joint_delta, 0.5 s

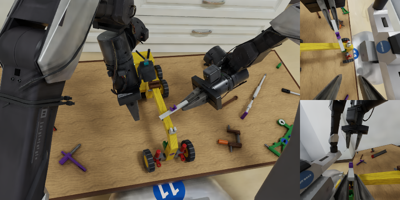R joints 22 125 -73 17 68 -70, 285 -42 466, -34 91 -24, 92 26 -31, 9. L joints -33 118 -100 66 -14 60, 263 98 498, -40 -25 -88, -92 9 39, 35. Camera -39 181 992, 54 -20 -81, -19 -97 12

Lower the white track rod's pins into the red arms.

R500500500500500500491 L438490497458568642501
